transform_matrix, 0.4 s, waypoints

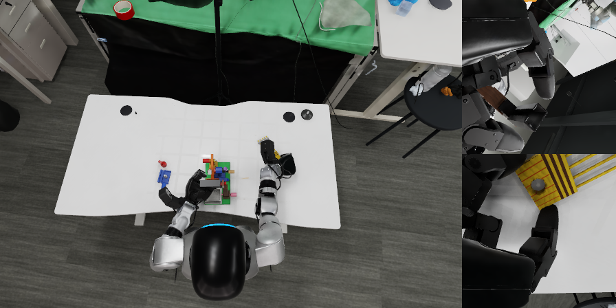R 374 -240 12, 37 21 -91, 49 -87 -1, 48, tips 2 56 135, -1 114 130, -42 45 65. L 223 66 210, -6 -58 81, -99 14 2, 47, tips 11 -56 128, 10 -112 134, -36 -43 61. Camera -3 -33 1091, 36 0 -93, -2 -100 0
right matrix: 0.793 0.485 0.368 0.374 0.436 -0.874 0.213 -0.240 0.425 -0.009 -0.905 0.012; gripper: 0.048; thumb: 0.002 0.056 0.135; index: -0.001 0.114 0.130; middle: -0.042 0.045 0.065
left matrix: 0.128 -0.990 -0.063 0.223 0.799 0.141 -0.584 0.066 0.587 0.024 0.809 0.210; gripper: 0.047; thumb: 0.011 -0.056 0.128; index: 0.010 -0.112 0.134; middle: -0.036 -0.043 0.061

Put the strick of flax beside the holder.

right matrix: 0.793 0.485 0.368 0.363 0.436 -0.875 0.212 -0.237 0.425 -0.008 -0.905 0.047; gripper: 0.000; index: -0.001 0.115 0.130
left matrix: 0.127 -0.990 -0.065 0.223 0.799 0.141 -0.584 0.066 0.588 0.022 0.809 0.210; gripper: 0.053; middle: -0.036 -0.043 0.060
